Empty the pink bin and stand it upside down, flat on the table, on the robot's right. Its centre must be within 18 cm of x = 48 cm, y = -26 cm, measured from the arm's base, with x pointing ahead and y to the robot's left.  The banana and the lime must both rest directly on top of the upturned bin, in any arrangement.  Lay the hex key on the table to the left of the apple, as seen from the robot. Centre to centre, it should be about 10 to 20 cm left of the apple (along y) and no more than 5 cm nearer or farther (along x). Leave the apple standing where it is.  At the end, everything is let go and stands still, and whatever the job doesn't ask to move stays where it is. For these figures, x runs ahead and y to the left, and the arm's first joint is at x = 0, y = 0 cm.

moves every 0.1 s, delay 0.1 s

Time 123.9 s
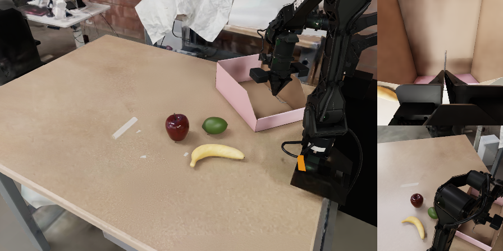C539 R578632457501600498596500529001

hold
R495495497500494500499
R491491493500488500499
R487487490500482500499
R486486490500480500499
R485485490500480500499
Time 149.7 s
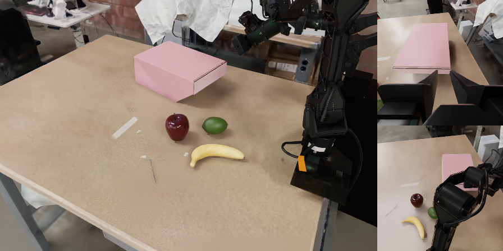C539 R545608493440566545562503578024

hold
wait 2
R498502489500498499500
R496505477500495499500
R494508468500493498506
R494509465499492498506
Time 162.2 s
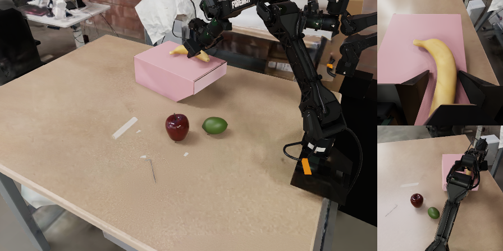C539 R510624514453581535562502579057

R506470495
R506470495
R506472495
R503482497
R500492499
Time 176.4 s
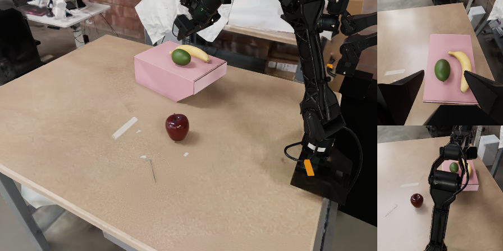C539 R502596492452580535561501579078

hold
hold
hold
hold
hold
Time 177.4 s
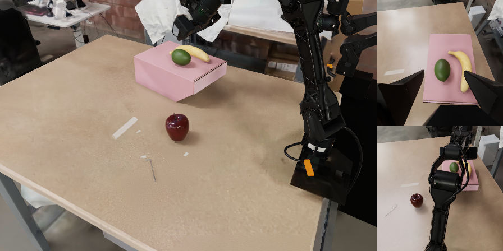C539 R502597492452580535561501579078

hold
hold
hold
hold
hold
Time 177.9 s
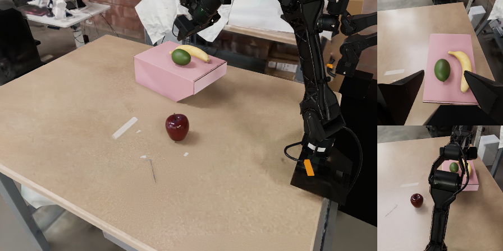C539 R502597492452580535561501579078

done
